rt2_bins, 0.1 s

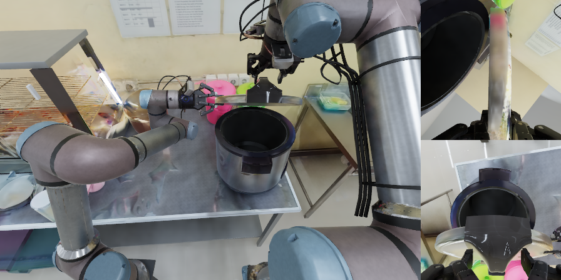R 474 -168 617, 36 -7 -93, 4 100 -6, 69. L 575 -25 470, 13 -99 -7, 61 2 79, 28. Camera -85 -9 916, 69 3 -72, 4 -100 0

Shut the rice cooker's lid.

0 132 128 128 128 128 128 51 128 128 128 128 128 128 254
